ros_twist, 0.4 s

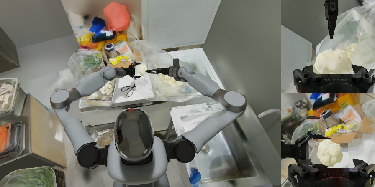R 632 -126 251, 52 74 -43, 53 -68 -51, 102. L 668 -71 218, 42 -80 -42, -67 4 -74, 92. Camera -195 -17 1185, 55 -2 -83, -7 -100 -2

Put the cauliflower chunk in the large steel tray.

right_twist: {linear: {x: -0.031, y: -0.042, z: 0.027}, angular: {x: 0.00, y: 0.00, z: -0.01}}
right_gripper: {position: 0.102}
left_twist: {linear: {x: 0.003, y: 0.180, z: 0.024}, angular: {x: 0.28, y: 0.12, z: 0.12}}
left_gripper: {position: 0.051}
